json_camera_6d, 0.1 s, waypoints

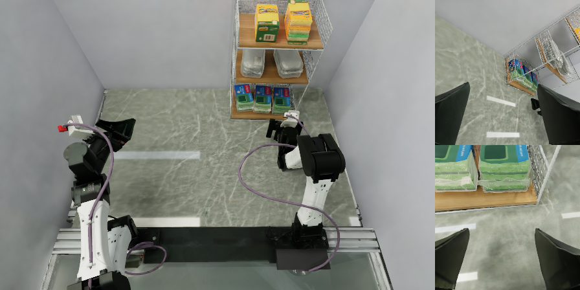R 288 -84 1119, 12 -73 67, 99 11 -7, 84. L -303 -60 805, 14 -84 53, 68 -30 -67, 85. Camera 974, 1 -51 -86
{"right": {"position": [0.288, -0.084, 1.119], "rotation": [0.021, -0.678, -0.735, 0.992, 0.106, -0.069], "gripper": 0.084}, "left": {"position": [-0.303, -0.060, 0.805], "rotation": [-0.719, -0.452, -0.528, 0.680, -0.305, -0.666], "gripper": 0.085}}

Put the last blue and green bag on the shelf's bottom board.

{"right": {"position": [0.286, -0.084, 1.112], "rotation": [0.025, -0.669, -0.743, 0.992, 0.108, -0.064], "gripper": 0.085}, "left": {"position": [-0.303, -0.060, 0.805], "rotation": [-0.719, -0.453, -0.527, 0.680, -0.303, -0.667], "gripper": 0.085}}
